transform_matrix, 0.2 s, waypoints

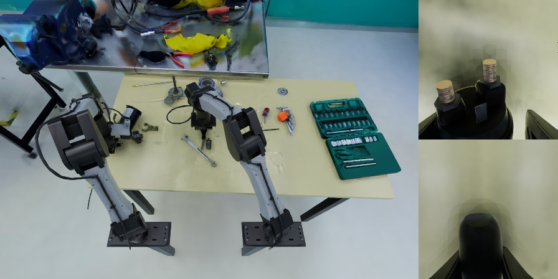R 436 14 15, 12 0 -99, 3 -100 0, 27. L 347 401 29, -5 5 -100, -96 -29 3, 65. Camera -119 -14 845, 51 0 -86, 0 -100 -1
right matrix: 0.992 0.026 0.120 0.436 0.025 -1.000 0.003 0.014 0.120 0.000 -0.993 0.015; gripper: 0.027
left matrix: 0.292 -0.955 -0.048 0.347 -0.955 -0.294 0.048 0.401 -0.060 0.031 -0.998 0.029; gripper: 0.065

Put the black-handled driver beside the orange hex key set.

right matrix: 0.993 0.023 0.115 0.436 0.022 -1.000 0.003 0.014 0.115 -0.001 -0.993 0.019; gripper: 0.000
left matrix: 0.289 -0.957 -0.034 0.351 -0.956 -0.290 0.049 0.402 -0.057 0.018 -0.998 0.037
